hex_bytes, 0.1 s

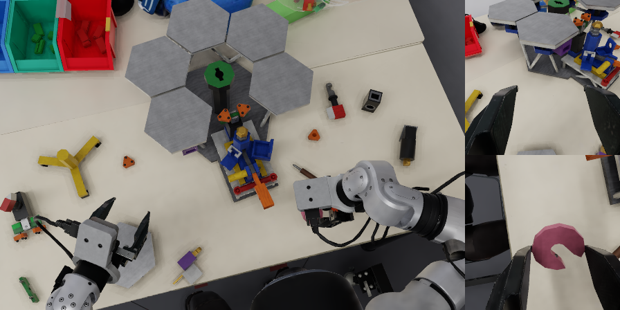R 149 835 166, -38 92 -11, -12 7 99, 43. L -162 725 144, 33 35 88, 93 3 -36, 56. Camera 929, 0 95 31, 100 0 0

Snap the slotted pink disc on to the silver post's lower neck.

87A7F87DC8218E083AFFF80C86F83B75983E87F526
